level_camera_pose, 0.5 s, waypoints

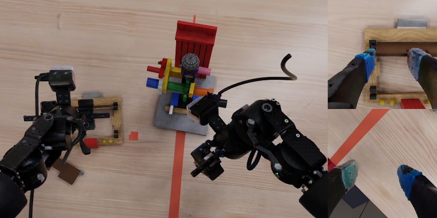R 86 815 183, -29 95 -8, 73 28 62, 44. L -188 866 306, -2 85 53, 100 -1 5, 35. Camera 909, 0 94 33, 100 0 0
R522704296471595492573528562044 L453716327498585553600499505035

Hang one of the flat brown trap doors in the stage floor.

R521704295470595491573528562045 L452718324496568573600500505000
